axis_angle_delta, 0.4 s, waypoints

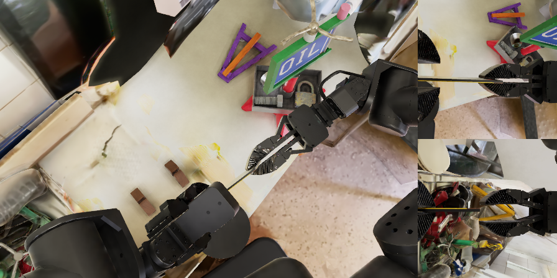R 265 -180 233, -4 99 -11, 98 6 18, 4. L 254 -71 288, 20 -58 -79, -98 -10 -18, 27. Camera 146 6 1040, 25 -18 -95, -57 -82 0

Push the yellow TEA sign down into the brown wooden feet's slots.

right position: 0.4 0.3 -0.2; rotation: 0.63 0.41 0.66 1.6; gripper: 0.0
left position: -0.3 -0.4 0.2; rotation: 0.09 0.19 -0.98 1.2; gripper: 2.6
